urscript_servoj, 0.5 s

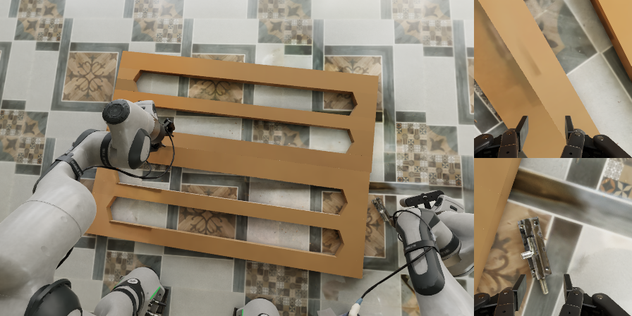R joints -50 36 9 -103 -7 138 -64, 487 -665 66, 0 2 -100, 45 -89 -2, 49. L joints -7 22 10 -120 -6 141 -59, 585 262 116, 0 1 -100, 90 -44 0, 48. Camera 477 -104 1003, 11 9 -99, 22 -97 -6
servoj([-0.8663, 0.6330, 0.1590, -1.8053, -0.1248, 2.4085, -1.1240]) # right
rq_move(116) # right
servoj([-0.1255, 0.3802, 0.1692, -2.0884, -0.0984, 2.4607, -1.0229]) # left
rq_move(117) # left

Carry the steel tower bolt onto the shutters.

servoj([-0.8873, 0.5956, 0.1823, -1.8995, -0.1788, 2.4735, -1.2867]) # right
rq_move(117) # right
servoj([-0.1246, 0.3802, 0.1687, -2.0873, -0.0984, 2.4568, -1.0229]) # left
